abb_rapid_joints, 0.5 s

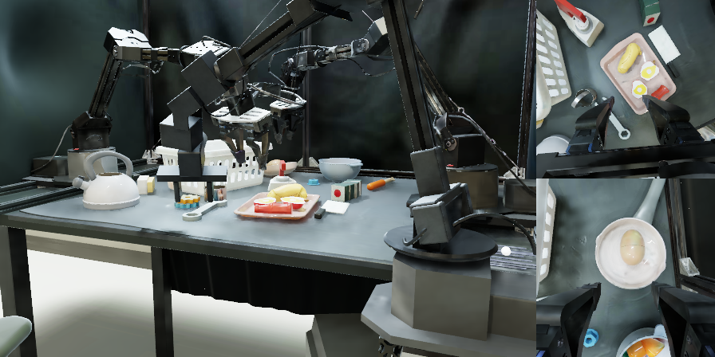R joints -33 37 -34 0 69 -23, 310 29 119, 14 24 -96, 98 -16 11, 51. L joints -19 40 -34 25 84 -88, -96 -57 106, 39 -14 -91, -41 -91 -3, 53. Camera -1022 -497 248, 90 39 -17, 40 -92 -1
T_ROB_R: MoveAbsJ [-32.8,37.2,-33.7,0.3,69.0,-23.3], vmax, fine, tool0;
T_ROB_R: g_MoveTo 50.8;
T_ROB_L: MoveAbsJ [-19.1,40.2,-33.7,24.5,84.2,-88.4], vmax, fine, tool0;
T_ROB_L: g_MoveTo 52.6;

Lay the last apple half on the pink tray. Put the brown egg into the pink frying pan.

T_ROB_R: MoveAbsJ [-32.8,33.5,-30.3,0.2,68.6,-23.1], vmax, fine, tool0;
T_ROB_R: g_MoveTo 51.7;
T_ROB_L: MoveAbsJ [-19.7,35.6,-30.1,24.8,84.2,-89.3], vmax, fine, tool0;
T_ROB_L: g_MoveTo 53.4;
